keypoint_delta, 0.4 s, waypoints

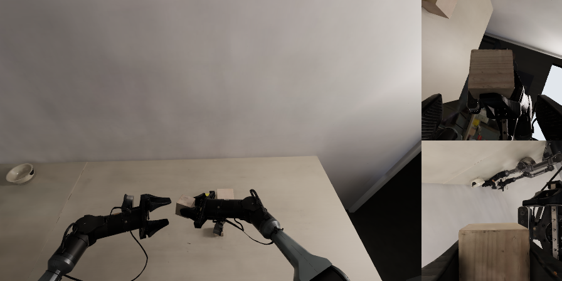R -87 649 323, -94 28 18, -29 -39 -87, 49. L -153 625 296, 87 32 39, 18 -92 35, 86. Camera 950, -1 71 70, 100 1 0

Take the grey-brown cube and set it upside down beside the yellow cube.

R500500500488483462513517538 L551518528496503504501495506
